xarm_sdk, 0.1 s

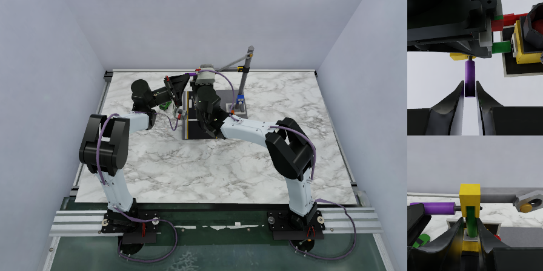R 485 41 234, 100 4 5, 4 -100 1, 14. L 478 95 251, 37 -93 8, 22 0 -98, 13. Camera -108 40 840, 49 -1 -87, -1 -100 0
right.set_servo_cartesian([485.0, 40.7, 234.1, 9.1, -87.0, 173.3])
right.set_gripper_position(137)
left.set_servo_cartesian([478.4, 94.6, 251.2, -85.1, 11.4, -157.3])
left.set_gripper_position(124)

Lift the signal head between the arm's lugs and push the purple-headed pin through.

right.set_servo_cartesian([485.0, 40.5, 233.9, 10.7, -87.0, 171.7])
right.set_gripper_position(0)
left.set_servo_cartesian([479.2, 85.6, 251.2, -84.8, 11.7, -157.4])
left.set_gripper_position(0)
